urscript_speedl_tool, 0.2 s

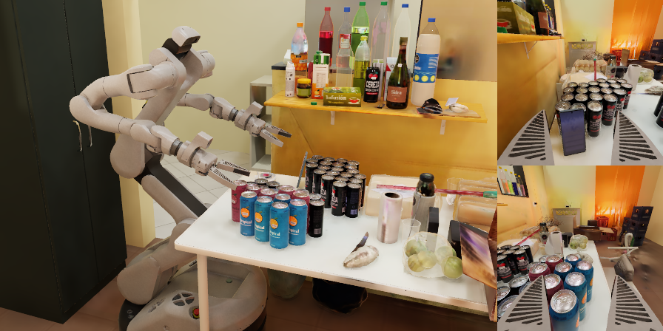R -26 615 1542, 88 35 -32, -34 0 -94, 119. L 160 619 2029, 88 36 -31, -34 2 -94, 119. Base. Camera 837, 0 34 94, 100 0 0

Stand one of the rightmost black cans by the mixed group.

speedl(in_tool([0.000, 0.000, 0.000, 0.00, 0.00, 0.00]), a=5) # right
rq_move(2) # right
speedl(in_tool([0.000, 0.000, 0.000, 0.00, 0.00, 0.00]), a=5) # left
rq_move(3) # left
set_base([0.047, 0.000, 0.00])
